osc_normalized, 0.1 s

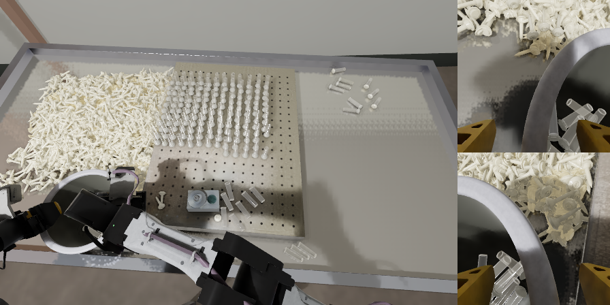R 323 300 59, 61 33 -72, 12 -94 -32, 60. L 291 494 63, 68 -18 -71, 13 -93 36, 59. Camera 103 18 701, 47 -2 -88, -4 -100 0

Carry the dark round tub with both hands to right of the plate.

[0.000, 0.000, 0.000, 0.000, 0.000, 0.000, -0.28, 0.000, 0.000, 0.000, 0.000, 0.000, 0.000, -0.27]
